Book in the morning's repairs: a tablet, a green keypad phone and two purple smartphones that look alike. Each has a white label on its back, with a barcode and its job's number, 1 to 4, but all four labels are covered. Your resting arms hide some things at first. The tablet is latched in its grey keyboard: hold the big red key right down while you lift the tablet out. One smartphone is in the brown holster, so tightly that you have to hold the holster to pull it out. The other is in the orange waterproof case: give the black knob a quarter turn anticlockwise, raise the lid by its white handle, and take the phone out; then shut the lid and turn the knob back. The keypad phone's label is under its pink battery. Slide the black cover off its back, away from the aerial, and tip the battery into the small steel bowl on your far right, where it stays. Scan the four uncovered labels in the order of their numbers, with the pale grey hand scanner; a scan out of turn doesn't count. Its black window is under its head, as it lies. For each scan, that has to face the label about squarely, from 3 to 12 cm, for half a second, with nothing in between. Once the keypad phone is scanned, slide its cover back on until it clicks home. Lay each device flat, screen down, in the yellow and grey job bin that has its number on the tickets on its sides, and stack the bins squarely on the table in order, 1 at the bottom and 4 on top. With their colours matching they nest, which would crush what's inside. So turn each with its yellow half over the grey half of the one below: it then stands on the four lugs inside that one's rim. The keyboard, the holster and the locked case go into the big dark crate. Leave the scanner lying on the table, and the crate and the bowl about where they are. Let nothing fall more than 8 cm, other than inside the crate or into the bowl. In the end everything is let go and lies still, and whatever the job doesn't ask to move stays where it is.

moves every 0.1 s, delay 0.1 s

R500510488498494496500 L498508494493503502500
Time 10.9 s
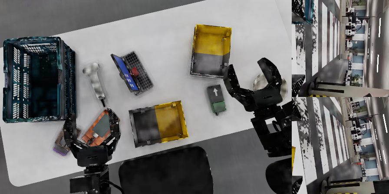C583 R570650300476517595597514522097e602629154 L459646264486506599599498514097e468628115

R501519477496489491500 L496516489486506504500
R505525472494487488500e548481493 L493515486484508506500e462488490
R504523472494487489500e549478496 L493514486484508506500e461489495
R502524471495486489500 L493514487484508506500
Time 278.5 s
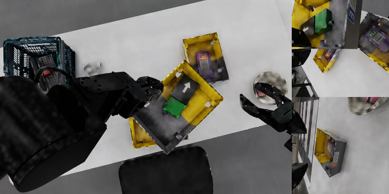C583 R586677278454561565419501441058e655573198 L507636274553581526434520573003e423561201

L501523481500512500498
L503526487500512499498
L503529493500514499498
L501532494500513500498
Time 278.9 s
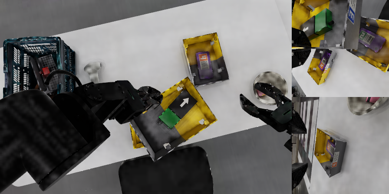C583 R586677278454561565419501441058e655573198 L507646268557580516449519584003e422565200

L502531496500511500498
L501533497500511499498
L502533497500511499498
L501524498500508500498
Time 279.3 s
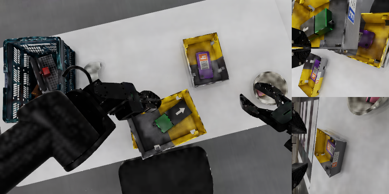C583 R586677278454561565419501441058e655573198 L508660266559580506465519592003e425570202

L501519499500507500498
L502517501500506500498
L501517500500505500498
L502512500500505499498e506511502
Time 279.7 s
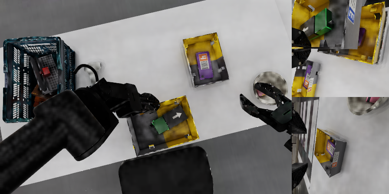C583 R586677278454561565419501441058e655573198 L508669265559581500474519595003e429575204

L501509501500504499498
L503506502500503499498
L503503502
L502504502501503500498
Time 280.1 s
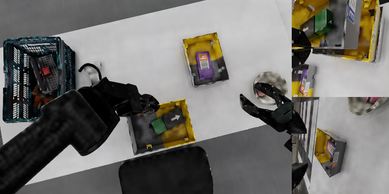C583 R586677278454561565419501441058e655573198 L508674264560580496479520596003e431578205

L501505501501503500498
L502505501500503499498
L501502501
L502499502
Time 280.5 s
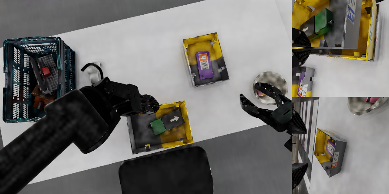C583 R586677278454561565419501441058e655573198 L508677263559580494482520596003e432580205

L502497503
L502497503
L502497502
L502497502
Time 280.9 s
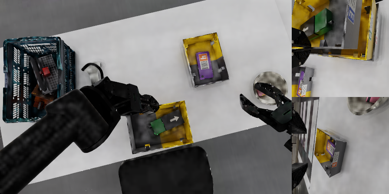C583 R586677278454561565419501441058e655573198 L508677264560580494483520596003e433580205

L502497502
L501497502
L500498502
hold
hold
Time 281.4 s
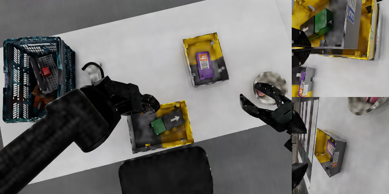C583 R586677278454561565419501441058e655573198 L508676264560580494483520596003e433580206

hold
L500506502
L500512503
L500515500
L499514498
L499509499500501501498
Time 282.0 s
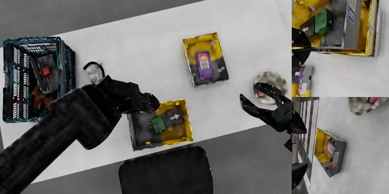C583 R585677278454561565419501441058e655573198 L508680265560580495483519597003e435582206

L500508498
L501508498
L500508498
L499508498
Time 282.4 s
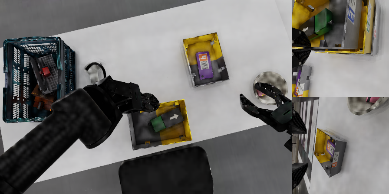C583 R585677278454561565419501441058e655573198 L508682266559580494484519597003e436583206

L500509498
L500508497
L500505497499500500521
L500503498499500500521
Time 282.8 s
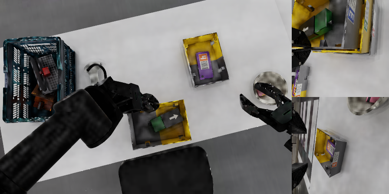C583 R586677278454561565419501441058e655573198 L508684265559580494484519597005e437584206

L500503498500500500517
L499503498500500500507
L499503498
L498503499
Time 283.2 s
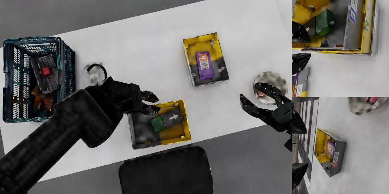C583 R586677278454561565419501441058e655573198 L508684265560580494484519597023e437585206

L498502499
L499501499
hold
hold
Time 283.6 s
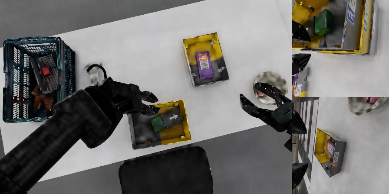C583 R585677278454561565419501441058e655574198 L508685265560580494484519597023e436584206

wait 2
R499506510498503502500 L490489500
R498512520496507503500 L480478500
R498512526496509503500 L475471503
R497512528496509502500 L474476497
R497513529496509502500 L471481492
